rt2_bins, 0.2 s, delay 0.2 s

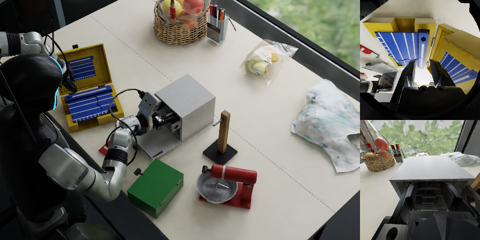R 403 -29 99, 99 -1 -17, -1 -100 0, 46. L 231 250 89, 34 -12 -93, 34 94 0, 30. Camera -203 -794 1200, 42 49 -76, 77 -64 0

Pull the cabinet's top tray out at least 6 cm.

0 121 128 128 128 128 128 200 128 128 128 128 128 128 165
